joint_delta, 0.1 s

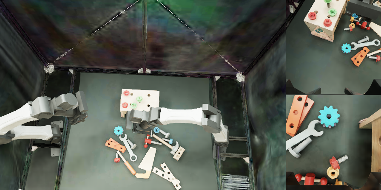R joints 3 115 92 -48 -1 -5, 53 -42 62, 2 33 -94, 100 -3 1, 47. L joints 10 55 71 -70 0 0, 65 274 224, 19 -55 -81, -94 -34 0, 48. Camera -274 -38 1347, 38 1 -93, 2 -100 0

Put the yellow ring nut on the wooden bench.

R499559508516499499501 L500500500500500500501
